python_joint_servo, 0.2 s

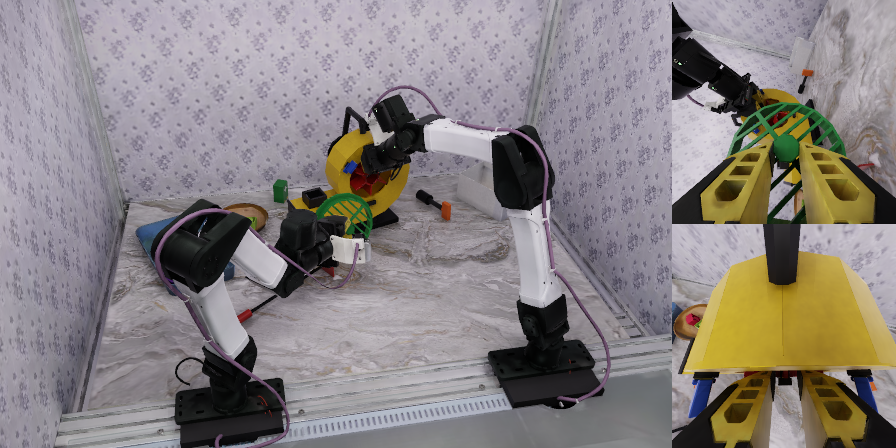R joints 29 111 98 -30 9 7, 491 -66 211, 71 19 -68, 28 -96 2, 20. L joints -45 78 21 48 0 77, 286 37 178, 72 -68 -16, -27 -5 -96, 22. Camera -735 226 941, 80 -13 -58, -16 -99 0
right.servo_j([0.498, 1.942, 1.706, -0.515, 0.164, 0.125])
right.gripper.move(0.020)
left.servo_j([-0.787, 1.366, 0.371, 0.836, 0.005, 1.341])
left.gripper.move(0.022)

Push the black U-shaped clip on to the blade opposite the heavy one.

right.servo_j([0.514, 1.858, 1.686, -0.577, 0.171, 0.134])
left.gripper.move(0.000)
